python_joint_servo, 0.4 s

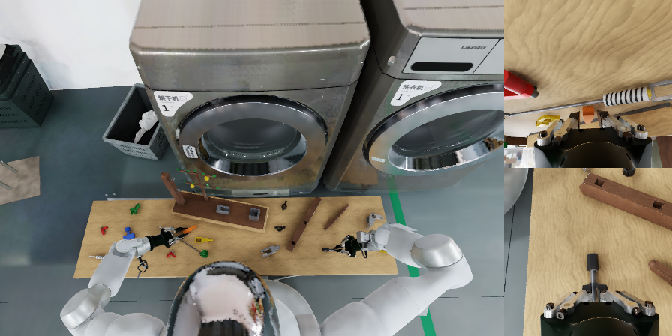R joints 18 29 -116 69 41 26 -29, 338 -394 122, 5 49 -87, 100 -9 1, 7. L joints 43 -43 20 -46 141 30 -50, 446 286 119, 42 -76 -50, 87 49 -2, 25. Camera 41 -41 1491, 47 1 -88, -3 -100 -2
right.servo_j([0.314, 0.502, -2.022, 1.200, 0.722, 0.454, -0.498])
right.gripper.move(0.007)
left.servo_j([0.744, -0.749, 0.345, -0.796, 2.457, 0.521, -0.872])
left.gripper.move(0.025)

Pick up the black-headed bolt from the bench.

right.servo_j([0.382, 0.470, -2.030, 1.271, 0.685, 0.426, -0.512])
right.gripper.move(0.000)
left.servo_j([0.784, -0.694, 0.329, -0.873, 2.441, 0.504, -0.863])
left.gripper.move(0.026)
